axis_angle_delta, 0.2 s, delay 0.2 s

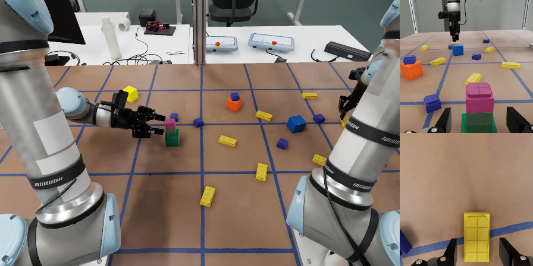R 552 -597 31, 1 0 -100, -23 -97 0, 49. L 460 136 89, 1 -96 -26, -100 -1 -1, 62. Camera -138 6 668, 69 0 -72, -1 -100 -1

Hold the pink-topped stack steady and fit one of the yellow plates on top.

right position: -0.2 0.1 -1.5; rotation: 0.25 0.96 0.08 0.4; gripper: 1.0
left position: 0.0 -2.6 -0.7; rotation: -0.76 0.15 -0.63 0.2; gripper: 5.8
